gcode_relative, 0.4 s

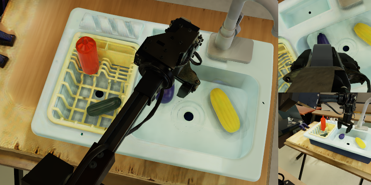R 407 -105 77, 3 5 -100, -35 -93 -6, 51. Camera 107 -125 718, 38 9 -92, 24 -97 0

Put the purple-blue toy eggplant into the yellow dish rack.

G91 G1 X-0.1 Y0.0 Z0.2
